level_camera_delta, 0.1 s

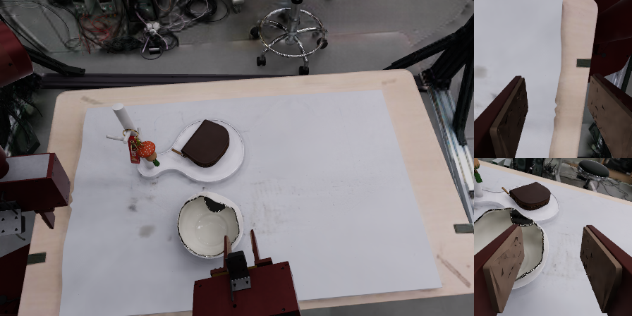R 10 557 109, -6 48 88, 96 -21 17, 36. L -323 531 138, -9 97 -21, -97 -13 -19, 37. Camera 736, 0 90 43, 100 -1 0

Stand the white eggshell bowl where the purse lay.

done
